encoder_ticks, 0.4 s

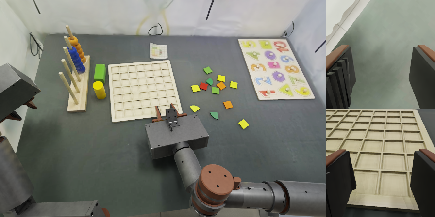R joints -54 109 19 -63 -38 75 82, 468 88 42, 91 15 -38, 17 -99 1, 37. L joints -115 -106 74 -119 23 121 -26, 462 457 85, 27 2 -96, 62 -77 16, 37. Camera 205 163 564, 46 -12 -88, -8 -99 9
1437,3286,2269,1328,1618,2903,2979,37,745,844,2890,694,2312,3420,1757,37

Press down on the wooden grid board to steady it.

1436,3289,2269,1338,1614,2898,2984,0,755,858,2907,690,2293,3426,1734,31
